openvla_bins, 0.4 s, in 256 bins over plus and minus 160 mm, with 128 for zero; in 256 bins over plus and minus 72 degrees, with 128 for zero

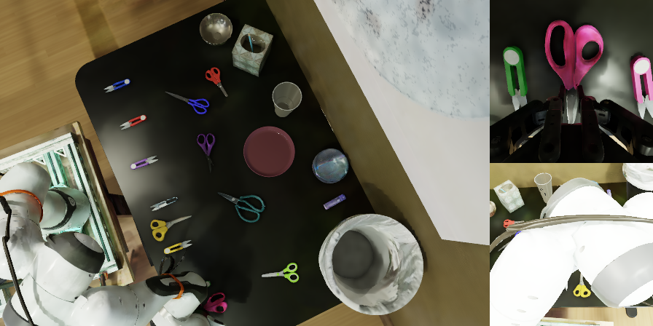R -148 512 1344, -2 13 99, 41 91 -11, 20. Camera 1414, -1 -13 -99

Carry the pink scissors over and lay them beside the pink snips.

128 128 128 128 128 127 0
